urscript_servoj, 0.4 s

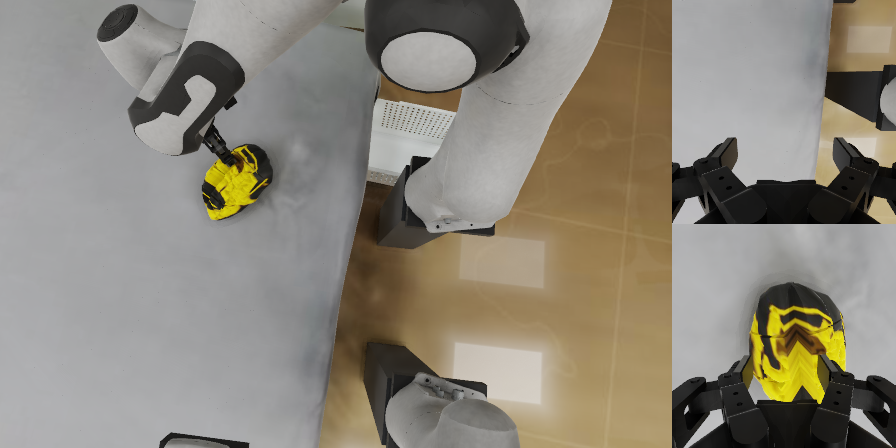R joints -12 14 6 -130 11 132 76, 484 -265 678, -18 18 -97, -69 68 25, 58. L joints 0 -40 0 -155 -1 113 45, 326 249 867, -3 -1 -100, -100 0 3, 85. Camera 208 -9 1455, 2 -16 -99, -99 -11 0
servoj([-0.2008, 0.2373, 0.1076, -2.2755, 0.1838, 2.3031, 1.3317]) # right
rq_move(82) # right
servoj([0.0063, -0.6917, 0.0022, -2.6986, -0.0094, 1.9794, 0.7925]) # left
rq_move(0) # left

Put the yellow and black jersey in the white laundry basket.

servoj([-0.2531, 0.4209, 0.1102, -2.0269, 0.2059, 2.0635, 1.2106]) # right
